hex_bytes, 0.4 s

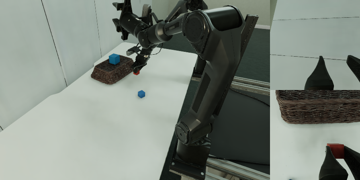R 12 515 908, -33 91 25, 60 0 80, 28. L -76 151 734, -56 -17 81, -10 99 14, 56. Camera 588, 0 59 81, 100 0 0

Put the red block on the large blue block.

96B7D97107DA84081CFFF8008008008008008006FC
